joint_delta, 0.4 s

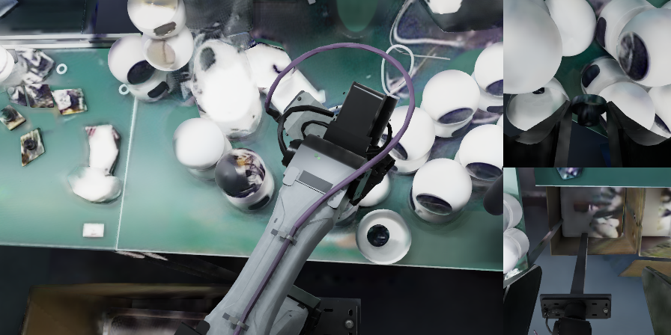R joints -12 86 110 -86 -6 -9, 279 -391 311, 49 -1 -87, -2 -100 0, 87. L joints -26 69 60 -62 -7 -73, 213 224 150, 33 -3 -94, 69 -67 27, 30. Camera -2 215 1060, 23 19 -95, 4 -98 -18

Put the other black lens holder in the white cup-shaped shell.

L357343372536382376470
